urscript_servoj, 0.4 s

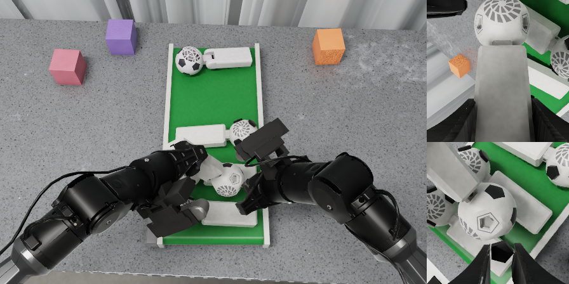R joints 38 80 -81 8 66 4, 239 -58 166, 28 40 -87, 64 -75 -15, 18. L joints -44 73 -67 1 42 114, 268 52 207, 55 -48 -68, -12 76 -64, 44. Camera -1 0 850, 42 2 -91, 3 -100 -1
servoj([0.6694, 1.3976, -1.4141, 0.1409, 1.1440, 0.0761]) # right
rq_move(209) # right
servoj([-0.7633, 1.2747, -1.1726, 0.0202, 0.7417, 1.9941]) # left
rq_move(143) # left

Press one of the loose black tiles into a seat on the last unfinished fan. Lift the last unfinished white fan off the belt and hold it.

servoj([0.6761, 1.3900, -1.4312, 0.1651, 1.0897, 0.0679]) # right
rq_move(222) # right
servoj([-0.7633, 1.2747, -1.1734, 0.0202, 0.7417, 1.9948]) # left
rq_move(255) # left
